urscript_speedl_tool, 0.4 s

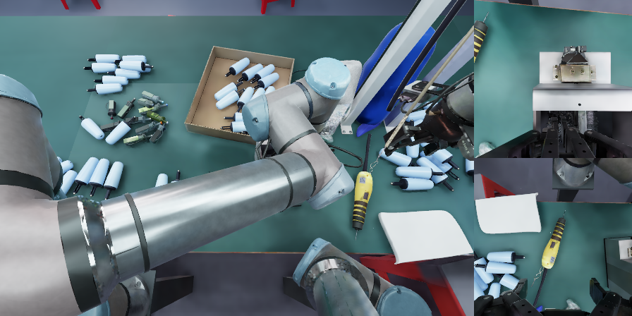R 392 496 250, -1 100 0, -100 -1 1, 87. L 157 618 303, 0 100 0, -100 0 -8, 7. Camera 757, -1 90 43, 100 1 0

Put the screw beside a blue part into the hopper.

speedl(in_tool([0.000, 0.000, 0.000, 0.00, 0.00, 0.00]), a=5) # right
rq_move(1) # right
speedl(in_tool([-0.006, 0.050, -0.091, -0.01, 0.01, -0.04]), a=5) # left
rq_move(216) # left
